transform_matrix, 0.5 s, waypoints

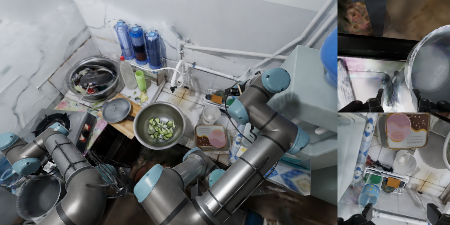R 370 -350 426, 47 -1 -88, 1 100 0, 88. L 35 619 156, -13 3 -99, -95 28 13, 50. Camera -114 -50 1077, 49 3 -87, 6 -100 -1
right matrix: -0.884 0.014 0.468 0.370 0.012 1.000 -0.006 -0.350 -0.468 0.000 -0.884 0.426; gripper: 0.088
left matrix: -0.279 -0.951 -0.130 0.035 -0.960 0.278 0.030 0.619 0.007 0.133 -0.991 0.156; gripper: 0.050

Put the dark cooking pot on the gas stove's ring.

left matrix: -0.213 -0.966 -0.144 0.002 -0.977 0.210 0.036 0.612 -0.005 0.148 -0.989 0.148
